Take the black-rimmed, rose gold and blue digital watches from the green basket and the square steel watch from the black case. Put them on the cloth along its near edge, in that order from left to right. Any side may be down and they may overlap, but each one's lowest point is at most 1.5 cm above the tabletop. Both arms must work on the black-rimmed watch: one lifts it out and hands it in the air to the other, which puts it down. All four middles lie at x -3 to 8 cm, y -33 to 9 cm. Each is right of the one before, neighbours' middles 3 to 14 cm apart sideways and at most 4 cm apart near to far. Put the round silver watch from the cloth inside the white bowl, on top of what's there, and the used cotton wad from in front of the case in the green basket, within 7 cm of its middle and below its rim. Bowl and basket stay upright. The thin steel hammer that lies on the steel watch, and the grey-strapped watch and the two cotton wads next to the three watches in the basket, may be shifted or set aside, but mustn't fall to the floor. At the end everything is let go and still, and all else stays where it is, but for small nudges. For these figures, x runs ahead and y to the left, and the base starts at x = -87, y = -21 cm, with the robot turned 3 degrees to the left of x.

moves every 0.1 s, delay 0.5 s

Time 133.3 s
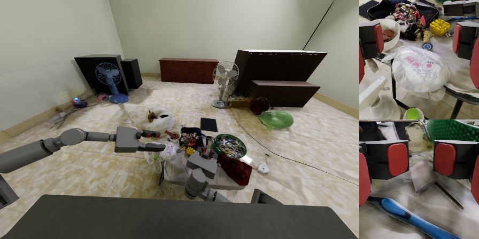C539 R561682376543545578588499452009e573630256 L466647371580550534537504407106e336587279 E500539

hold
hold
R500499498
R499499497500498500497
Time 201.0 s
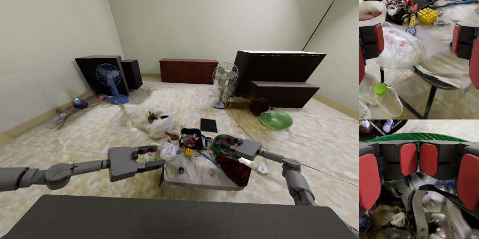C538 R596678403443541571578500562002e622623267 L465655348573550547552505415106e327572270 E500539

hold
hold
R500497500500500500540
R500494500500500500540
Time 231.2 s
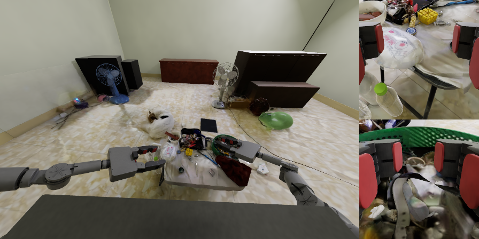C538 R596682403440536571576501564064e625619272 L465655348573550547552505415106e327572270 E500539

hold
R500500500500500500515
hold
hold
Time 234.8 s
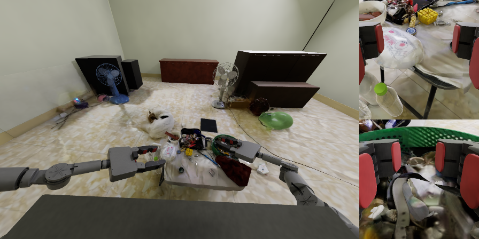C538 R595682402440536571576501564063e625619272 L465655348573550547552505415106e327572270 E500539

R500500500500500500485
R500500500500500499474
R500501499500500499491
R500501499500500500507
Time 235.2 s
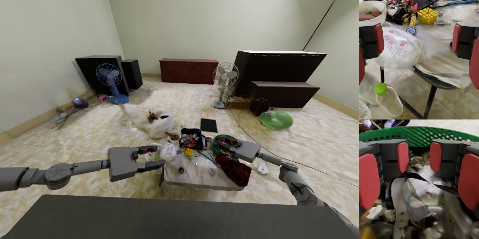C538 R596682403440536572577501564043e625619272 L465655348573550547552505415106e327572270 E500539

R500501500500500500490
hold
R500500500500500500507
R500499500500500500507
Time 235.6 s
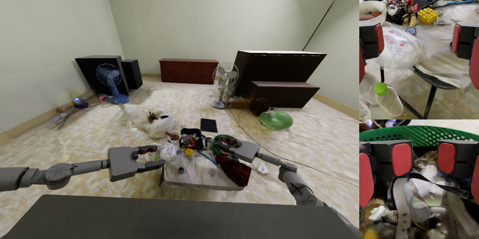C538 R595683403440536571577500564019e625619272 L465655348573550547552505415106e327572270 E500539

R500499500500500500507
R500496500500500500507
R500493500500500500507
R500490500500500500507
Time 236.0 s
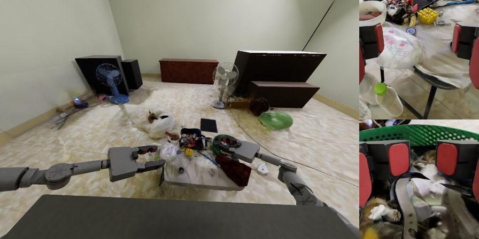C538 R594683403440536571576500564010e625619272 L465655348573550547552505415106e327572270 E500539

R499487500500500500507
R500483499500500500507
R501478498500500500507
R501480498500500500507
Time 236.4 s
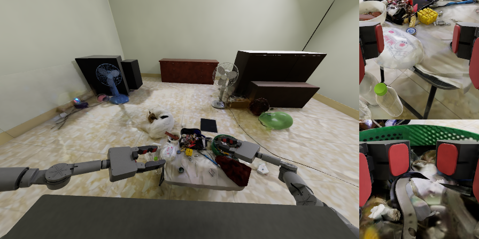C538 R595682403440536571577500564010e624619271 L465655348573550547552505415106e327572270 E500539

R500485499500499500507
R500492499500499500507
R500497500500500500507
R500498501501500500507
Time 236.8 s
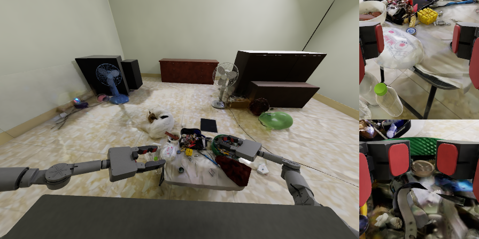C538 R595676402440536571577501564010e623621270 L465655348573550547552505415106e327572270 E500539

R500498500501500500507
R500499500500500500507
R500499500500500500507
R500499500500500500507
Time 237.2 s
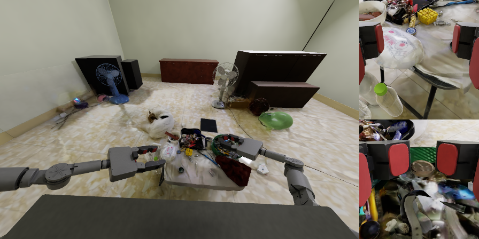C538 R594673401439537570576501565010e622622269 L465655348573550547552505415106e327572270 E500539

R500499500500500500507
R496495497500500500507
R493490494499501499507
R481486485498501498507
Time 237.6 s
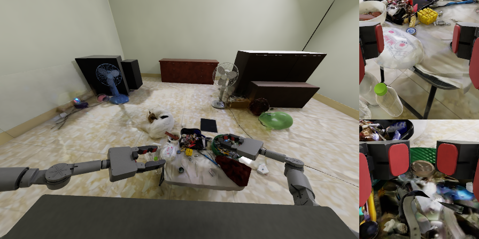C538 R594672401439537570576501565010e622622269 L465655348573550547552505415106e327572270 E500539

R472484476497501498507
R465491470497501498507
R461501466497501498507
R460502465497501497507
R459504465497502497507
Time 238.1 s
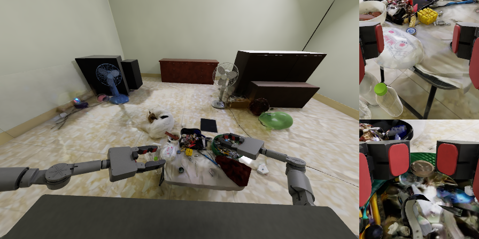C538 R593668400441538571577500564010e618624266 L465655348573550547552505415106e327572270 E500539

R459504465497502498507e461505465
R459505464497501498507e461501466
R459504465497501498507
R459504465497501498507
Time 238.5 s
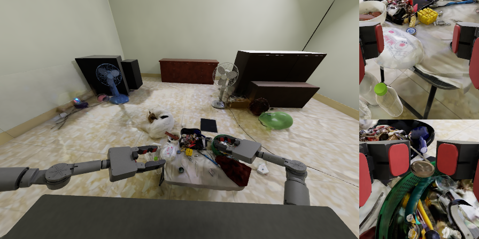C538 R578665388443542570578501563010e605631253 L465655348573550547552505415106e327572270 E500539

R459503465497501498507
R460504466497502498507
R460504465497502498507e481490457
R461505465496501498507e490489458
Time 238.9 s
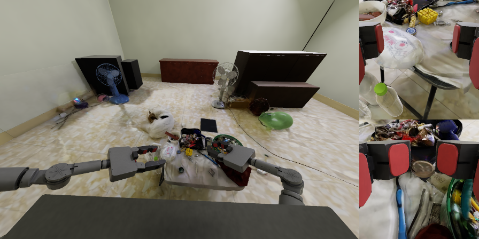C538 R560667374446547570579500561010e590633239 L465655348573550547552505415106e327572270 E500539

R465508469497501497507
R468512472498501498507
R474516477499501499507e502490468
R478520480499501500507e515496473
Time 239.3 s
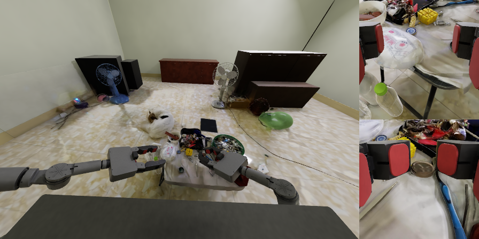C538 R542669360449552569581501559010e576630223 L465655348573550547552505415106e327572270 E500539

R481523483500500500507
R485527485500500500507
R489521490500500500507
R492514493500500500507e515503495
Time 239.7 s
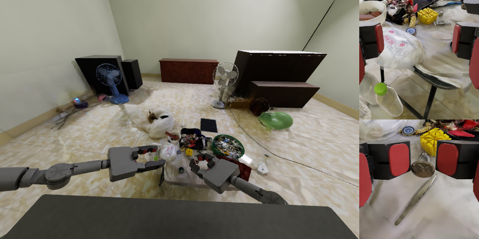C538 R527672348452556568581500558010e570624208 L465655348573550547552505415106e327572270 E500539

R496504497500500500540e516505499
R500498499500500500540
R500491500500500500522
R500488500500500500525
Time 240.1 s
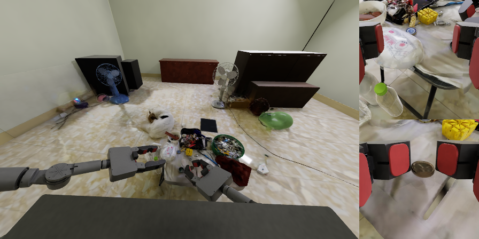C538 R520682342452556568582500558010e574623199 L465655348573550547552505415106e327572270 E500539

R500485500500500500540e504502502
R500484500500500500540e505503503
R500491500500500500519
R500497500500500500526
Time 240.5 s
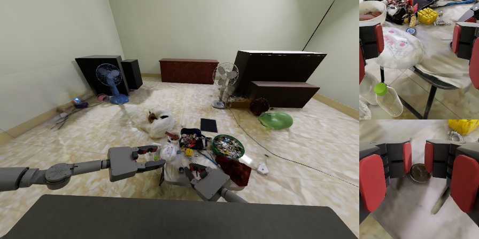C538 R518684340452556567582501558048e578624197 L465655348573550547552505415106e327572270 E500539

R500499500500500500507
hold
hold
R501493501
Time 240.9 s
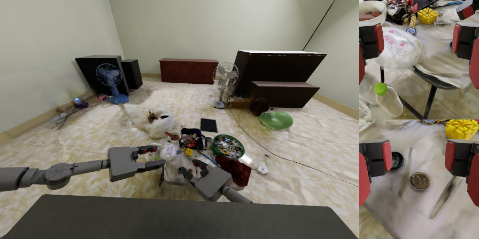C538 R518679341452556568582501557094e578624198 L465655348573550547552505415106e327572270 E500539

R502487503
R509475509
R516466514
R531471525498505503500e505514532
R542480531496509505500e509515537
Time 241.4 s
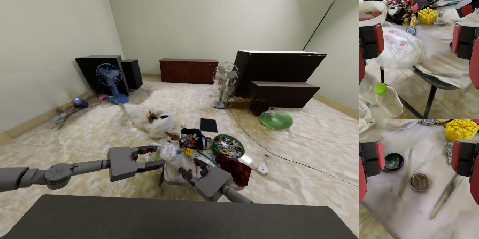C538 R518678340452556567582501558106e578624198 L465655348573550547552505415106e327572270 E500539

R549484536496510505500
R546487534496509505500
R548489535496508505500
R549492536496508505500e518508545
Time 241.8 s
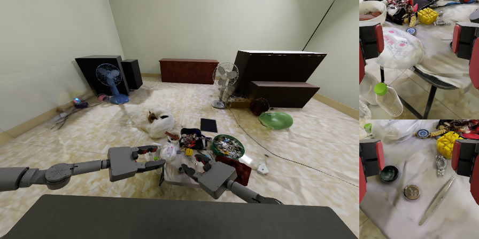C538 R523667345452556567582502557106e577626205 L465655348573550547552505415106e327572270 E500539

R549494537496508505500
R547496535496508505500
R549498536496508505500
R549500536497508505500
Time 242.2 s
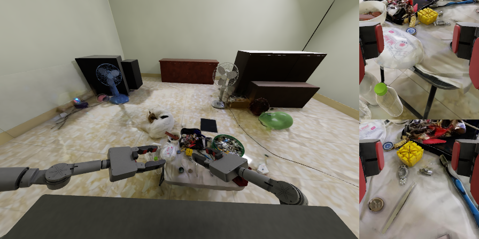C538 R543661358457557570589512545106e581631221 L465655348573550547552505415106e327572270 E500539

R549502537497508505500
R549503537496508505500e513491538
R550502537497508504500e513489538
R549503536497508504500
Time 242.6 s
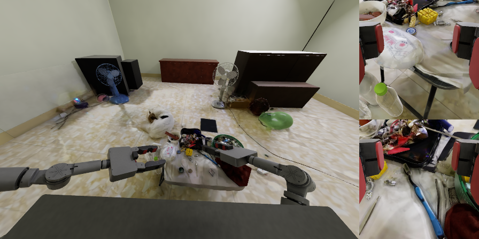C538 R565660373461558571592521533106e589633239 L465655348573550547552505415106e327572270 E500539

R544503532497507504500
R540502529497506504500
R527501520498504502500
R517500512499503501500
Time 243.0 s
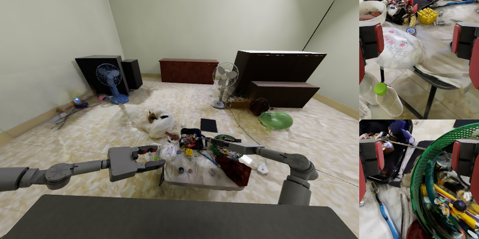C538 R585662388465559573593530521106e597631254 L465655348573550547552505415106e327572270 E500539

R507500505
R502500501
hold
hold
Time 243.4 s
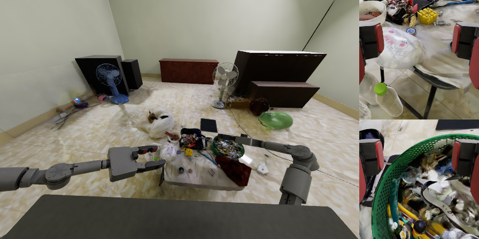C538 R603664399469561573593535511106e604627266 L465655348573550547552505415106e327572270 E500539

R497503501499499500500
R494506502
R490512504496498499500
R487517505494498499500
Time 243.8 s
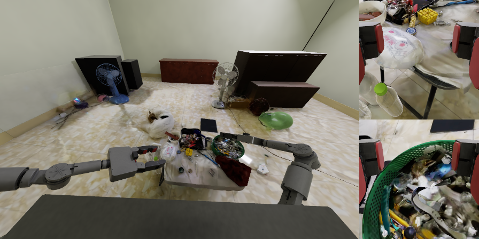C538 R607664402470561574593536508106e605625268 L465655348573550547552505415106e327572270 E500539

R491514503496499500500
R497510501
R499505500
hold
hold
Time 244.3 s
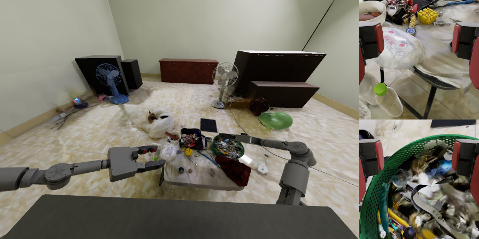C538 R604668403469564570593536508106e606624270 L465655348573550547552505415106e327572270 E500539

hold
hold
R500501500
R500503500
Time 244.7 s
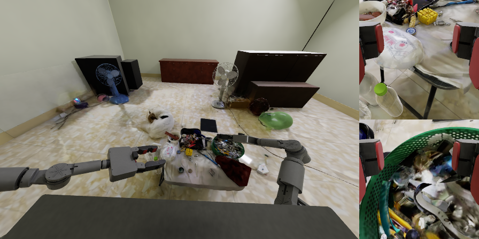C538 R602671404468565569593536509106e605623272 L465655348573550547552505415106e327572270 E500539

R500503501
R500504500
R500504500
R500503500
R500503500
R500504500
R500503500
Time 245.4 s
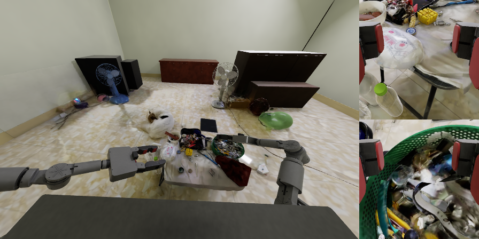C538 R602672404468566569593536509106e605624272 L465655348573550547552505415106e327572270 E500539

R501503500
R500504500
R500503500
R500503500
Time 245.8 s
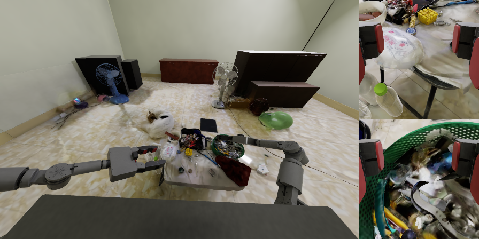C538 R602674404469566569593536508106e605624271 L465655348573550547552505415106e327572270 E500539

R500504500
R500503500
R500500500
R500500500
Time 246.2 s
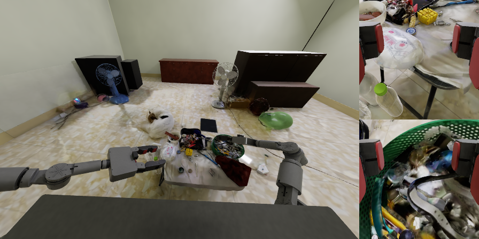C538 R602676404469566569593536509106e605624271 L465655348573550547552505415106e327572270 E500539

hold
R500500499
R500499499
hold
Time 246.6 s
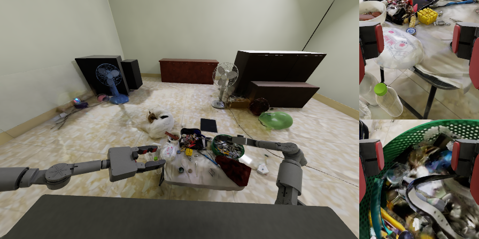C538 R602676404468565569593536509106e605624271 L465655348573550547552505415106e327572270 E500539

R500494499
R500488499
R493486501
R486485503
R487493503
R489501502
R494502501
R498500500
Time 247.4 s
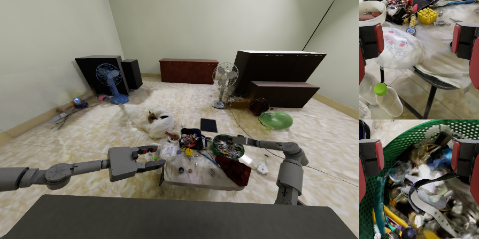C538 R602674403468566568593537508106e605624271 L465655348573550547552505415106e327572270 E500539

hold
hold
R501499500500500504500
R502500500499500508500
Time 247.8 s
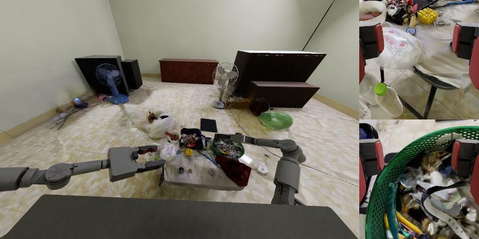C538 R597672405468565569593537508106e602624272 L465655348573550547552505415106e327572270 E500539

R502501500499500505500
R501501501
R500502501
R500502500
R500503500
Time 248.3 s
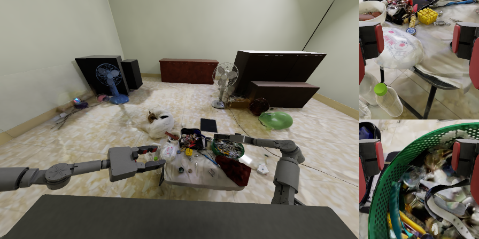C538 R596673404465564568591540509106e603624272 L465655348573550547552505415106e327572270 E500539

R500503500
R500503500
R500503500
R500503500
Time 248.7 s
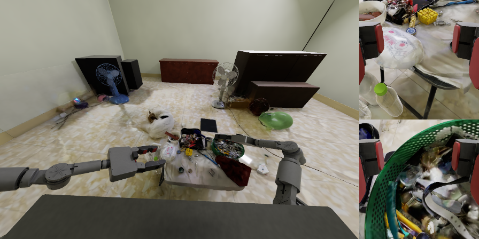C538 R598674404464564568590543507106e604623272 L465655348573550547552505415106e327572270 E500539

R500500500
R500500500
hold
R500499500
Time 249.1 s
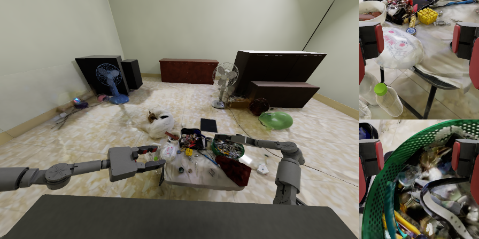C538 R598674405464564568590542508106e604623272 L465655348573550547552505415106e327572270 E500539

R500498499
hold
hold
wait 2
R500494500
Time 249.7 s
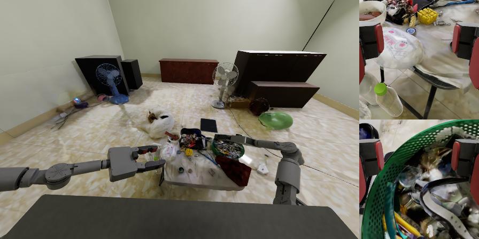C538 R598674405464563569590542508106e604623272 L465655348573550547552505415106e327572270 E500539

R500489500
R502485495
R504482490501500498500
R506490483501499497500
R508499478501499496500
R506505481500500497500
